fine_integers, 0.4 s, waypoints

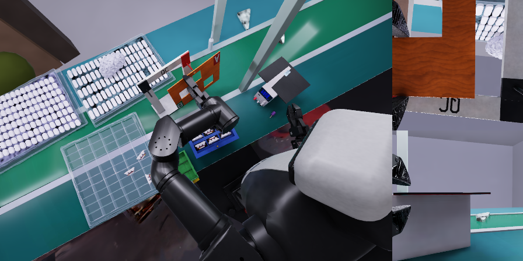R 196 -393 136, 91 -40 -3, -3 0 -100, 28. L 568 40 254, 99 10 -12, 11 7 99, 78. Camera 227 192 927, 16 -10 -98, -53 -85 0
19639,-39284,13567,-10053,15315,-14977,2754,56827,3971,25360,12012,13992,11803,7772

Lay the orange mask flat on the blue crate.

19628,-39288,13556,-10045,15312,-14980,2788,54604,3078,24839,8113,19343,7513,3642
